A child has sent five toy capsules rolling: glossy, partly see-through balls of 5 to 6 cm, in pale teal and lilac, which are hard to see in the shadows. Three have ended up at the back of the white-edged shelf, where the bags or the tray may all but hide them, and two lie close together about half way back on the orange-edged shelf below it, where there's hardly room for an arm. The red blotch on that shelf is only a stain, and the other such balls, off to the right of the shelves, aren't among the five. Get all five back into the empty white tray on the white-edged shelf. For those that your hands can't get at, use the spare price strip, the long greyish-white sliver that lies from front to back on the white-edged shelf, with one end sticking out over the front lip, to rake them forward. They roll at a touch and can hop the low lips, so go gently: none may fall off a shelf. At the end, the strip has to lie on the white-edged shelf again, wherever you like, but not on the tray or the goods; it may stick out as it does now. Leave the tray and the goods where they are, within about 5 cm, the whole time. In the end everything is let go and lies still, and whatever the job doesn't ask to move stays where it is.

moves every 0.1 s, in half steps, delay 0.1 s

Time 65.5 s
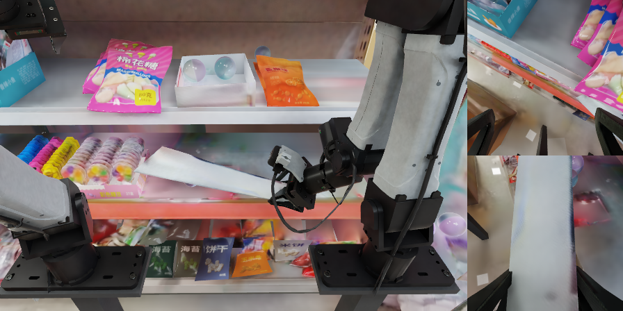C537 R524615367433566534529481594055 L414535367469579553587500550098

R480440463531452503490
R483414467534460513490
R488392472538468522490
R502372491536486533490
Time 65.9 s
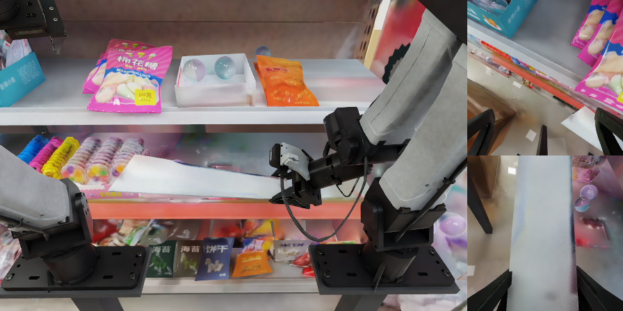C537 R522602360425560527507466594055 L414535367469579553587500550098

R513366501529500539490
R521368514521512540490
R528366527517520539490
R538372533508528535490
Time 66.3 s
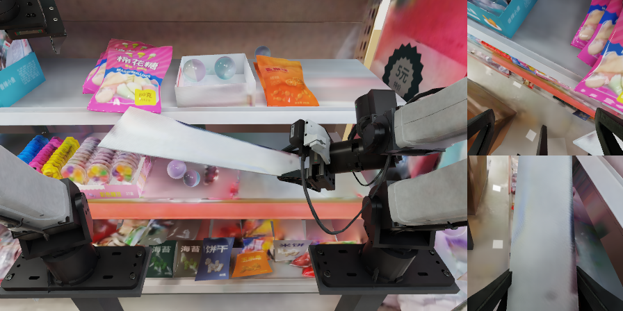C537 R527584361419541541520454586055 L414535367469579553587500550098

R542382534497534533490
R548400534490538529490
R551412536483542524490
R555428537478542521490
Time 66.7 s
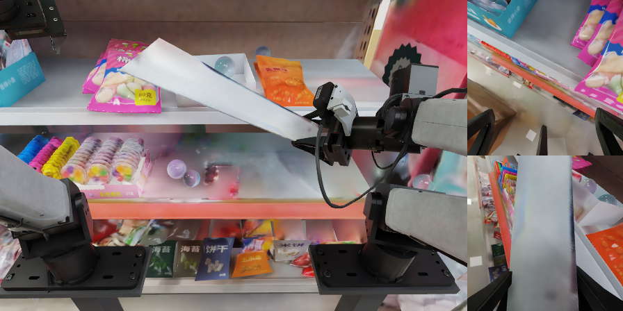C537 R534569366425530558543456579055 L414535367469579553587500550098

R558436539477544517490
R562448540477548515490
R564454539476550513490
R568462538474552514490
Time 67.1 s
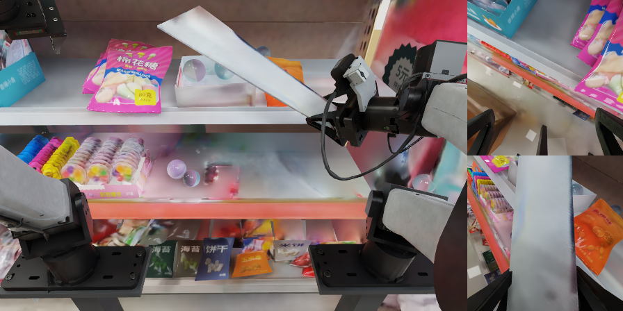C537 R541562370434531569559464572054 L414535367469579553587500550098

R570466540474552514490
R572472540472552514490
R574476537472554514490
R578482536472554514490
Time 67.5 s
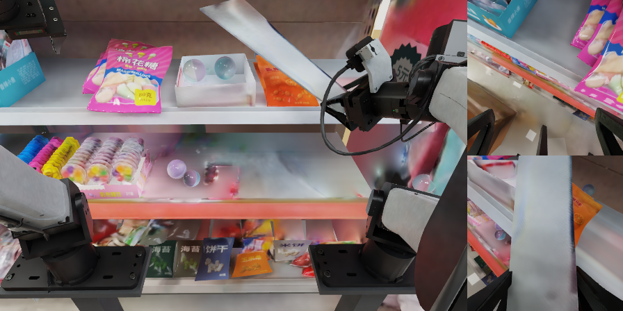C537 R549558375450535579576475560054 L414535367469579553587500550098

R579484534474554514490
R579486532474556514490
R578490530474556514490
R576496530474554514490
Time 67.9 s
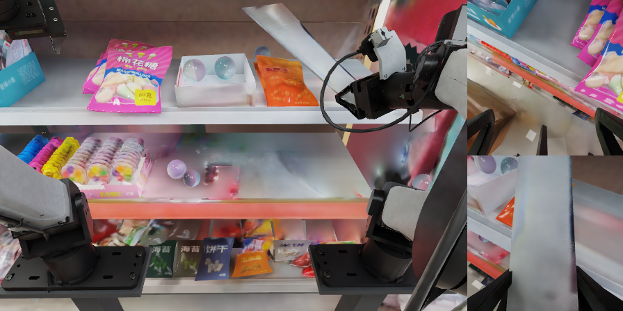C537 R558557378466543584589486543054 L414535367469579553587500550098

R574502529474554512490
R568514530472552510490
R564522531471550508490
R552528530472544504490
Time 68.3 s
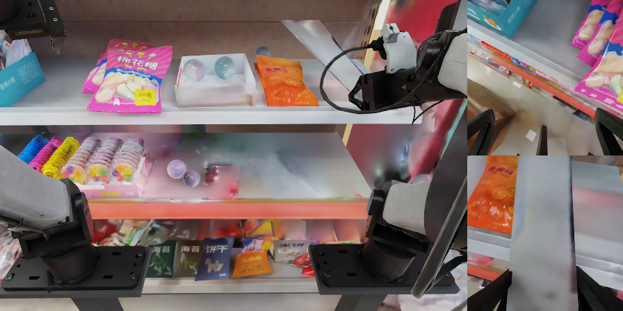C537 R567560382483553583597496522054 L414535367469579553587500550098

R544526525476538501490
R540518524479532498490
R536506523485526497490
R529500522489522496490
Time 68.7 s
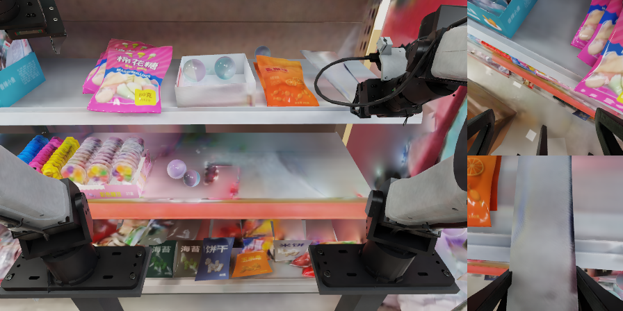C537 R571569384494567574600501507054 L414535367469579553587500550098

R525498519491518498490
R520496518493516497490
R520494518493514497490
R519494520493514497490
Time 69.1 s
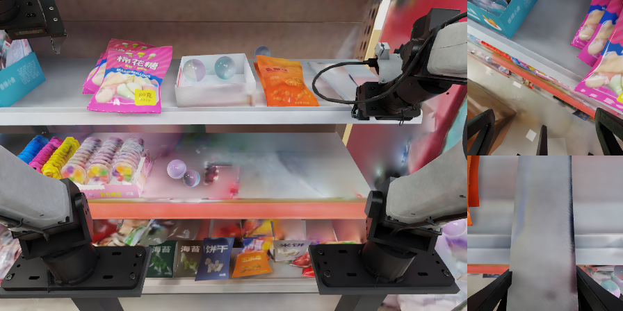C537 R573572385498570571600501502054 L414535367469579553587500550098

R518494519495512497490
R517496513496512499525
R516496509498512498525
R516496509498510498520
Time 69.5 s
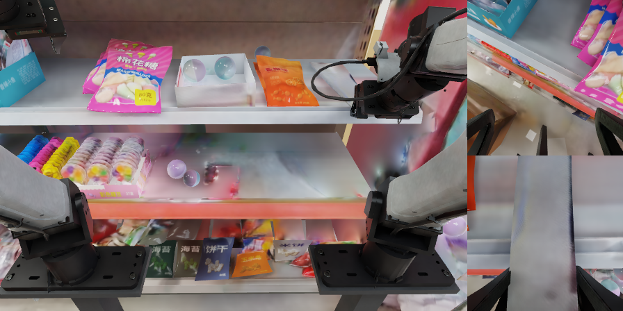C537 R573572386500571570600501499077 L414535367469579553587500550098

R514496507498508498500
R512496508498506498500
R512496508498506498500
R512496508498506498500
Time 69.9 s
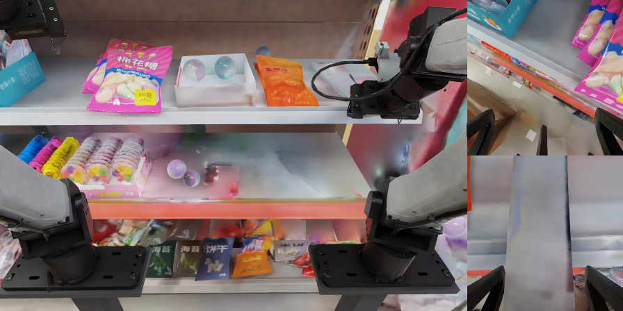C537 R574572386500571570600501499078 L414535367469579553587500550098

R512492508500506498500
R508490507
R505492505
R503496503
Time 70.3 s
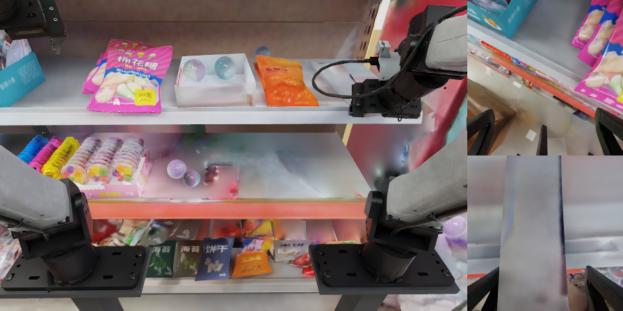C537 R575571387503572570600500496078 L414535367469579553587500550098

hold
hold
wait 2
R496488509504498501500
R496474517510496500500
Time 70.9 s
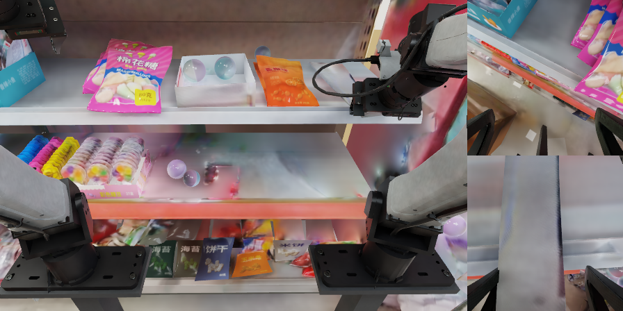C537 R575571387503572570600500496078 L414535367469579553587500550098

R491464526514492499500
R486462532515490501500
R476456542519486502500
R470448552523482501500
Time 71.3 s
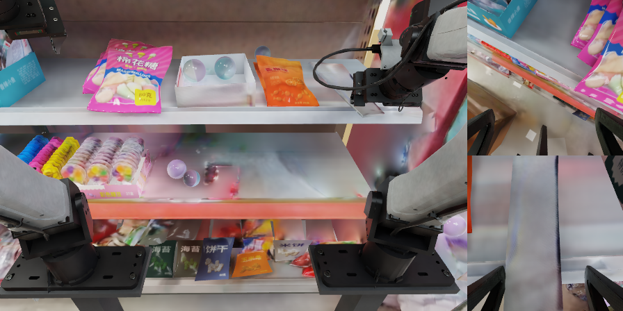C537 R575565391503566575600498497078 L414535367469579553587500550098

R462450560526480505500
R455456565526478505500
R457470554522480506500
R452478553520480508506
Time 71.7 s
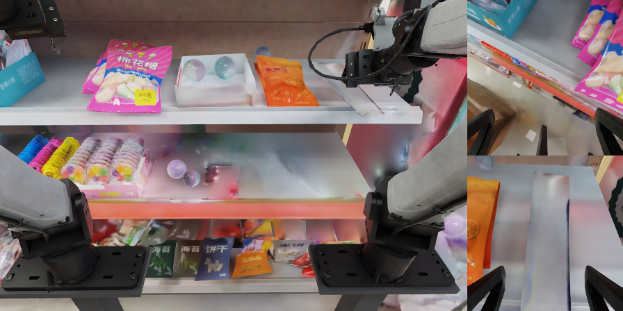C537 R570556404496552585600497507078 L414535367469579553587500550098

R449478558521480510506
R458490542514484507500
R456492542512484510500
R452486551516482509500
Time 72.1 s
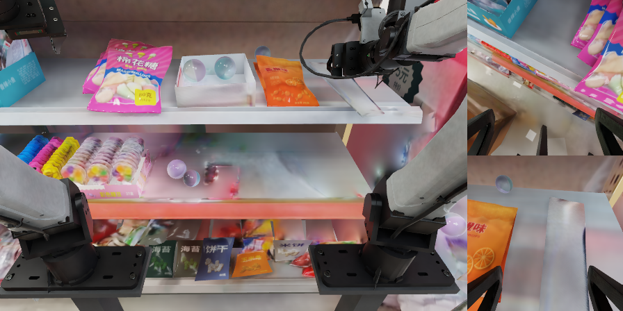C537 R565552413488541590599498514083 L414535367469579553587500550098

R456492544512484510500
R455494547512484510500
R453486555517482511500
R452488553515482511500
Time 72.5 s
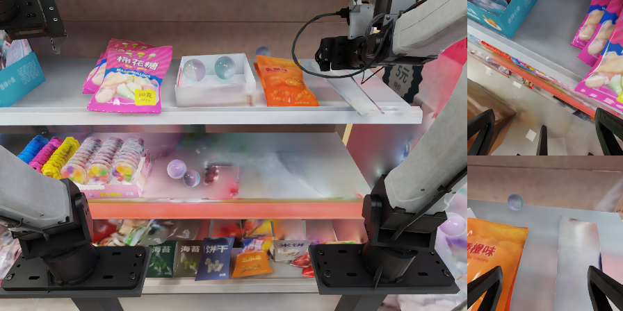C537 R558549423480530593598499521083 L414535367469579553587500550098

R452494553510482510500
R452490560508482510500
R452486564510484510500
R454488563508484508500
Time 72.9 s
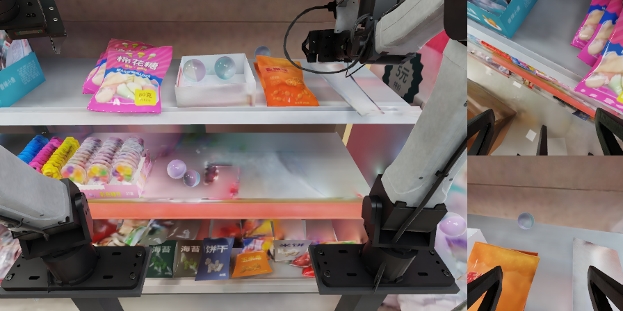C537 R552547434472522594596501528083 L414535367469579553587500550098

R455492565506484509500
R454490569506484509500
R452490570506484509500
R452492570506484507500
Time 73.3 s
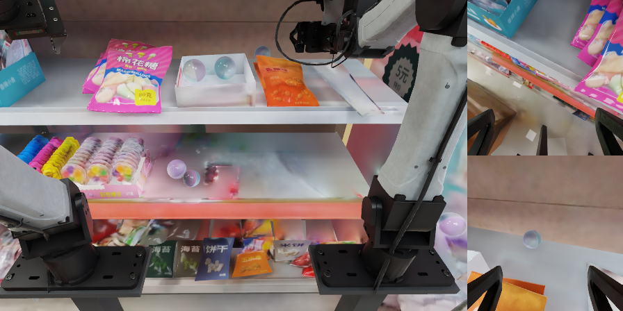C537 R547545445467517593594503533083 L414535367469579553587500550098

R454494571504484507500
R454502571502484508500
R457510567500486508500
R461518558495486507500
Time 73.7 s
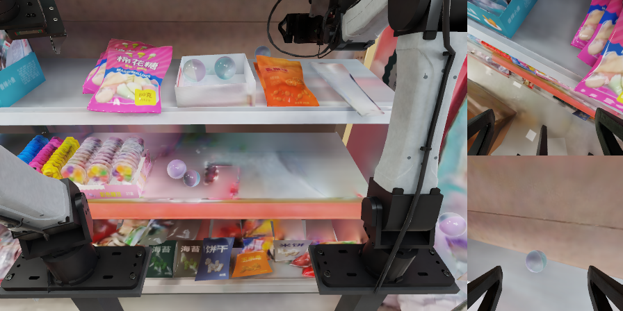C537 R541542458461512591592505539083 L414535367469579553587500550098

R469520544495488505500
R473520535495490503500
R475520528494492501500
R476522524494492501500
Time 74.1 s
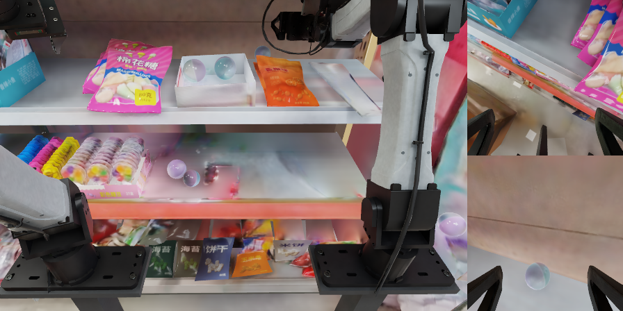C537 R537543467457511590590507542083 L414535367469579553587500550098

R480524519494492501500
R483524516494492501500
R483524514492494502500
R483524514494494499500
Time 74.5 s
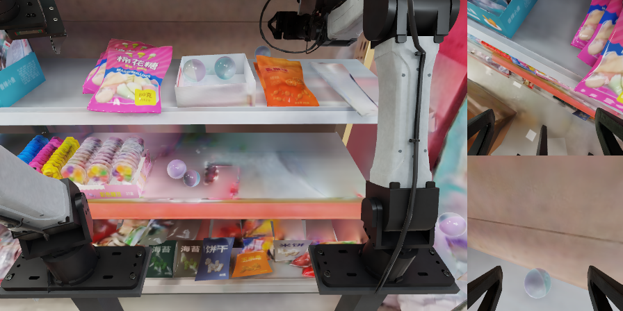C537 R535544470456512589590508544083 L414535367469579553587500550098

R483524514494494499500
R486524511494494499500
R489524505494494499500
R488522501496494501500
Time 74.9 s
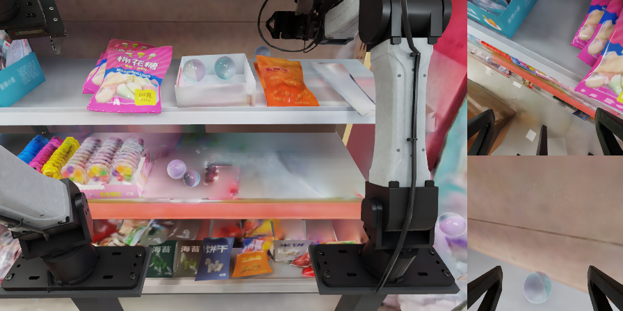C537 R534544472455513588589508544083 L414535367469579553587500550098

R490520500496494501500
R490520500496496501500
R490518500
R492516500
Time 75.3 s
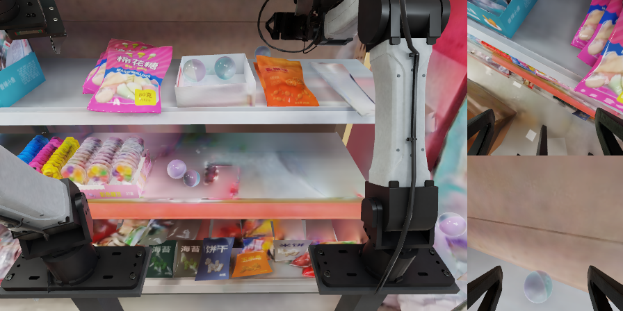C537 R534546472454513588589509545083 L414535367469579553587500550098

R494510499
R498506498
hold
hold
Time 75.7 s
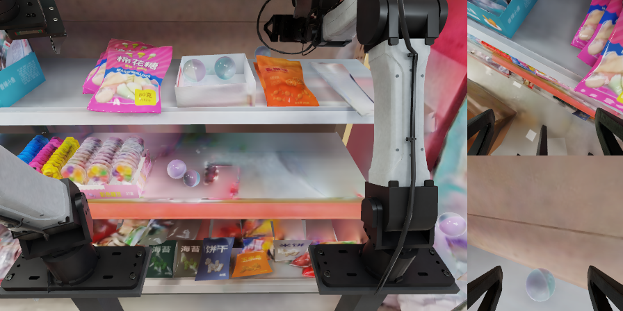C537 R533547472453514587588509546083 L414535367469579553587500550098

hold
R494512510495498497500
R488522521493496495500
R482532531488496492500
R479534533487496488500
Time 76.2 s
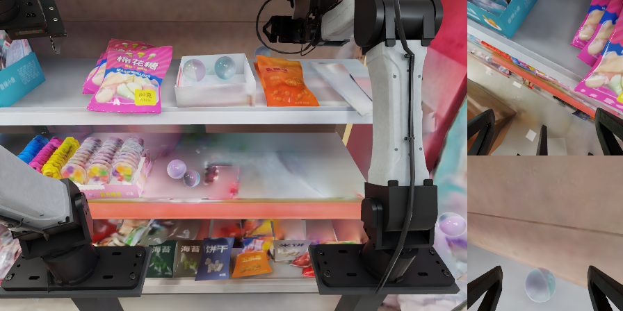C537 R532549474453518586588511546083 L414535367469579553587500550098

R478532529486498485500
R479526525486500483500
R484526520487502480500
R490526519487502478500
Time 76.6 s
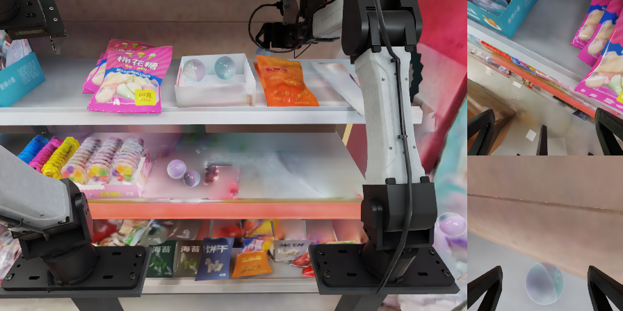C537 R526557478451532581587512548083 L414535367469579553587500550098

R495528513486504474500
R497528513486506474500
R497528513486508474500
R499530513486508472500
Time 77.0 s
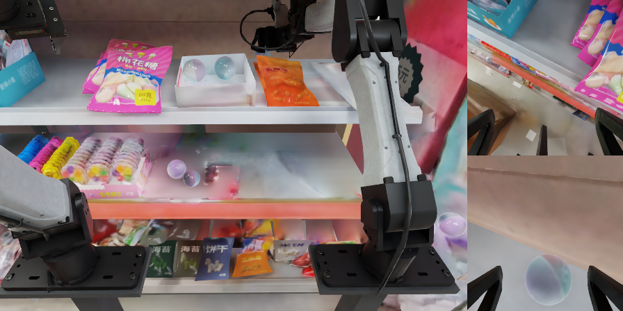C537 R524563479455546577588510546083 L414535367469579553587500550098

R503532514488508474500
R507532515491510475500
R511524514494510481500
R513518512496508482500
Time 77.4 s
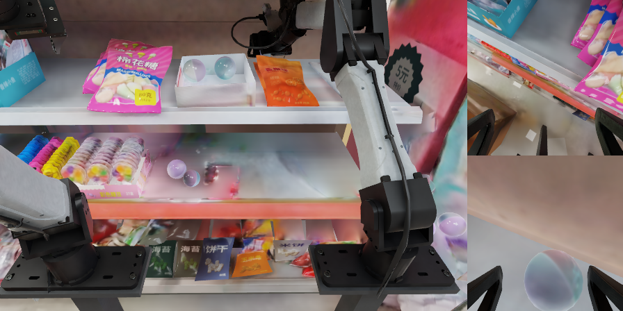C537 R522569480463558572590505543083 L414535367469579553587500550098

R512508510499506488495
R512502508502504489495
R511500504500502492490
R511502502501502494490
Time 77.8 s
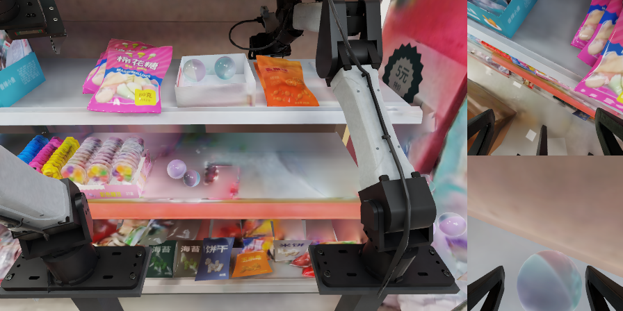C537 R523570481466560572591502542075 L414535367469579553587500550098

R509502502501502494490
R509502502501502494490
R507502503501502496490
R504502501502502498490
